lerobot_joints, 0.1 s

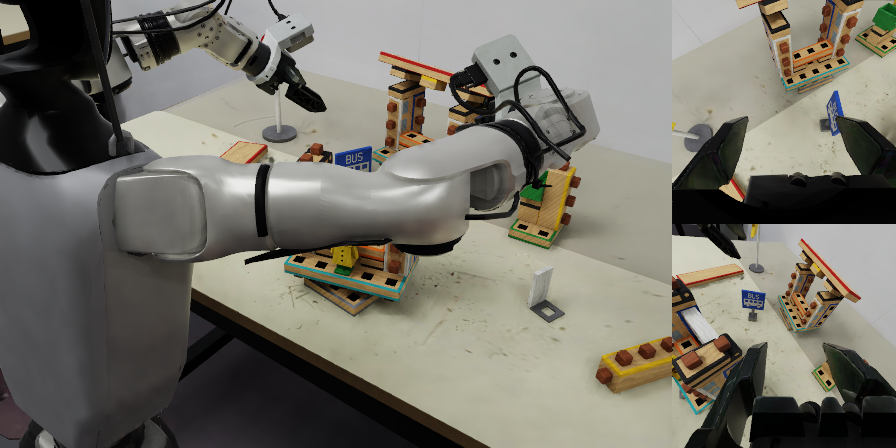R joints -85 -77 71 41 68 -5 65, 390 -213 233, 56 69 -45, 83 -51 23, 50. L joints -90 47 -55 31 -68 53 -4, 455 96 181, 71 -32 -62, -50 -86 -12, 80. Camera -253 -467 541, 67 49 -55, 59 -81 0
{"right_j1.pos": -85.1, "right_j2.pos": -76.9, "right_j3.pos": 71.4, "right_j4.pos": 41.1, "right_j5.pos": 68.4, "right_j6.pos": -4.6, "right_j7.pos": 65.0, "right_grip.pos": 61, "left_j1.pos": -89.9, "left_j2.pos": 47.2, "left_j3.pos": -55.2, "left_j4.pos": 31.5, "left_j5.pos": -68.2, "left_j6.pos": 53.2, "left_j7.pos": -3.5, "left_grip.pos": 97}

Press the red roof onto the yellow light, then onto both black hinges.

{"right_j1.pos": -85.1, "right_j2.pos": -76.9, "right_j3.pos": 71.4, "right_j4.pos": 41.1, "right_j5.pos": 68.4, "right_j6.pos": -4.6, "right_j7.pos": 65.0, "right_grip.pos": 62, "left_j1.pos": -82.7, "left_j2.pos": 51.2, "left_j3.pos": -47.8, "left_j4.pos": 33.4, "left_j5.pos": -74.5, "left_j6.pos": 59.4, "left_j7.pos": 8.2, "left_grip.pos": 99}
